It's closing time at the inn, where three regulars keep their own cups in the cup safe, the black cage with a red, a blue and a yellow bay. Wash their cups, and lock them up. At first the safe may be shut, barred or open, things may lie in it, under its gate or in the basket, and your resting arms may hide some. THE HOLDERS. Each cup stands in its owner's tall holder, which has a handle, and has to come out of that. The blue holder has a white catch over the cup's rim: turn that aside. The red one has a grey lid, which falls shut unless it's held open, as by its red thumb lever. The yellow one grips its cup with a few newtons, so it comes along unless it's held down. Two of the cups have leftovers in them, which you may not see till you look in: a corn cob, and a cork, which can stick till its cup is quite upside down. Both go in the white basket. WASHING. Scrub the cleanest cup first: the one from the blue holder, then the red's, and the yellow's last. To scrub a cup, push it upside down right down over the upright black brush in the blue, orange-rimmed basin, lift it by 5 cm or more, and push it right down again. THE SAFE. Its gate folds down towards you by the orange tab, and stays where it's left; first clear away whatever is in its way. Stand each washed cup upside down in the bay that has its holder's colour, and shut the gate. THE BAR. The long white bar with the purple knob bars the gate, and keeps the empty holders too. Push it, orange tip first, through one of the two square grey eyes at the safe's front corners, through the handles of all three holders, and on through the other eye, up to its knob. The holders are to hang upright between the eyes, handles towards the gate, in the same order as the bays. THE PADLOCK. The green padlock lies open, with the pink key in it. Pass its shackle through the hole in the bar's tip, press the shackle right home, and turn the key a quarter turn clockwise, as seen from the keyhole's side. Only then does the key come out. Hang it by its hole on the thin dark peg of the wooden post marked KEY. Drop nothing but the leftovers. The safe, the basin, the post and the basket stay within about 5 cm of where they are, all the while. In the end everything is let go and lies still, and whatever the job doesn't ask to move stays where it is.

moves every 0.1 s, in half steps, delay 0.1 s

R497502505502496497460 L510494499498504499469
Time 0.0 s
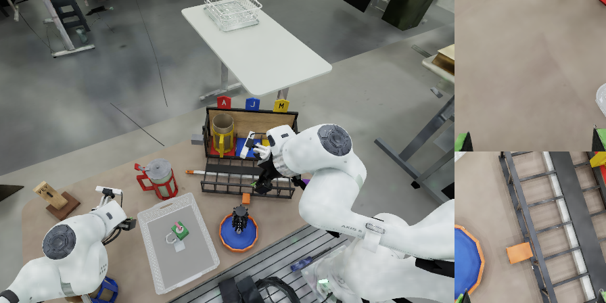C553 R525671358466588533535479591083e641616264 L407710336493586550599512493083e423599206

R495504509504492493460 L518490497498508499469
R487508518507486483460 L537476496496518500471
R481510524510480478469 L549468491494524499480
R477512528511478474478 L561466491490526497489
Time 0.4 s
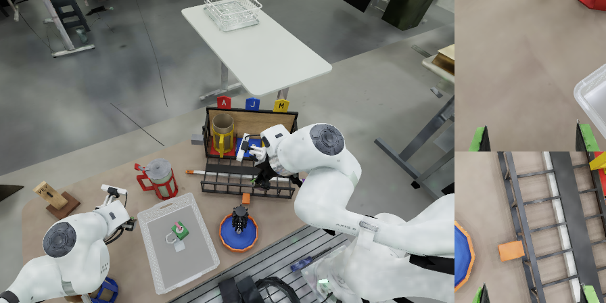C553 R524673361471589534525472593058e639614267 L412708336498587549598512483059e423599204

R480512530511476474487 L561470491490528497500
R480510530512476475500 L562484492492530498500
R480510530512476475500 L567492493492532498500
R480512530513476473500 L569500489490532497500
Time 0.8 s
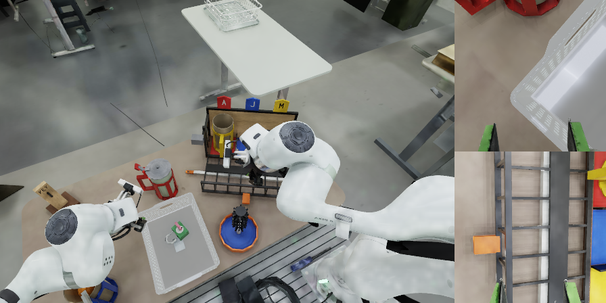C553 R519676367482591539498461592040e628607275 L428703333510591541590509458052e420600200

R480512530513476473500 L570498492490532497500
R482510531512476475500 L567502493490532497500
R482510531512478475500 L569504494490532497500
R479510532512478472500 L566502494490530497500
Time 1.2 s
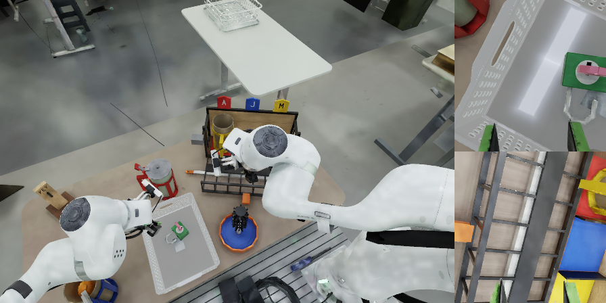C553 R515678372491589544476455586040e621603280 L441703331519593532579505439052e419599202

R477512531512476472500 L563500495492530498500
R479510532512476475500 L544500496494522499500
R482510531514476476500 L529500498497512498500
R480512530512476475500 L510498499
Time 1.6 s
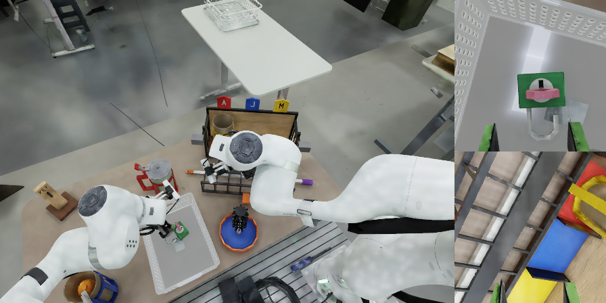C553 R510681379501585552449455574040e611601287 L452704330525594523566501425052e420599206

R477512531512476475500 L504498500
R480510535512476475500
R480510530513476473500
R480512530513476473500
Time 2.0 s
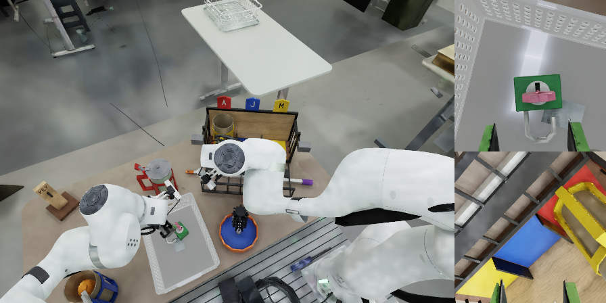C553 R507683384505580559431460560040e605600291 L453704330525594523566500425052e420599206

R477512531512476475500
R479510532512476475500
R479510532512476475500
R477510531512476475500
